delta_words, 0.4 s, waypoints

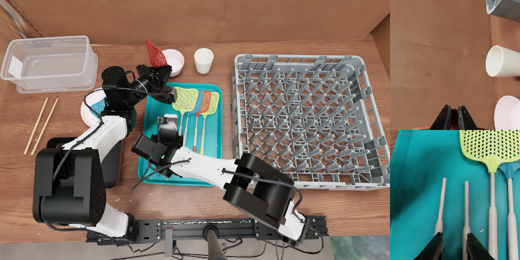R -99 734 249, -5 72 70, 100 9 -1, 17. L -88 576 407, 68 16 72, 4 97 -26, 8. Camera 793, 0 94 33, 100 1 0

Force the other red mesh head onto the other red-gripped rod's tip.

R right 2 down 17 near 2 tipaway 3 cw 1 tipright 6 open 1 L right 0 close 8
